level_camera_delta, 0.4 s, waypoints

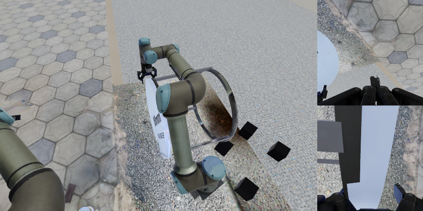R -82 819 902, 1 99 -11, -95 -2 -31, 75. L -658 605 423, 21 70 68, -96 0 29, 1. Camera 1321, 0 77 63, 100 0 0

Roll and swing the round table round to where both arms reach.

R482501492499491500499 L500500500500500500499
